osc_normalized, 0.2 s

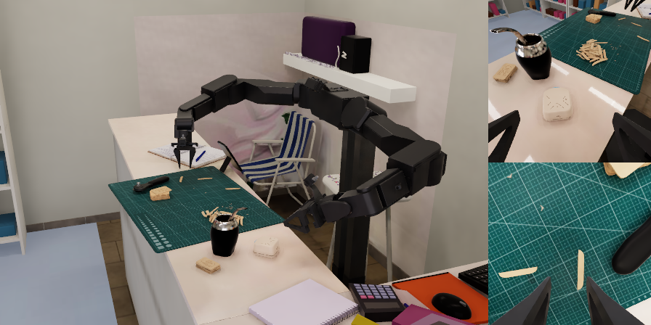R 556 -187 62, 11 35 -93, 95 -31 0, 37. L 397 493 126, 58 -69 -43, -77 -64 0, 99. Camera 982 1689 772, -32 -88 -34, -94 34 0

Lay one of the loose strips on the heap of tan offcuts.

[0.012, 0.022, -0.009, 0.003, -0.007, 0.007, 0.22, 0.000, 0.000, 0.000, 0.000, 0.000, 0.000, -1.00]
